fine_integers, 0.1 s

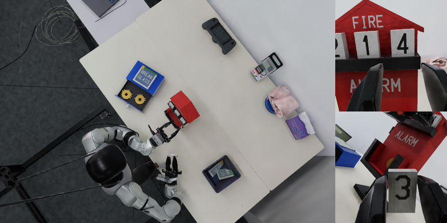R 233 -127 143, 56 77 30, 53 -61 59, 26. L 331 -23 256, 97 -1 23, 0 -100 -5, 36. Camera 229 -99 1504, 9 12 -99, 80 -60 0
23317,-12716,14252,-11976,-12484,-23473,2625,33098,-2306,25583,-19260,589,-24429,3635

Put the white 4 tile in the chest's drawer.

23322,-12703,14277,-11956,-12488,-23457,1332,32791,-2547,26145,-19201,464,-24675,3598
